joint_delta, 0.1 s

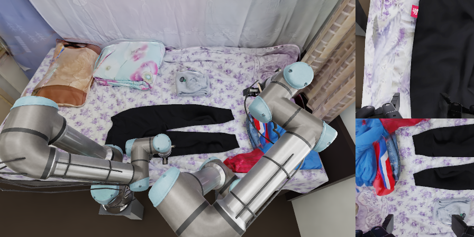R joints 44 -127 110 -94 -69 -42, 373 -357 422, 49 0 -87, 0 100 0, 88. L joints 9 -107 149 -133 -75 2, 241 62 52, 26 3 -97, 96 11 26, 64. Camera -190 -33 1071, 55 3 -83, 4 -100 -1

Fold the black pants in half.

L500538518444500500476
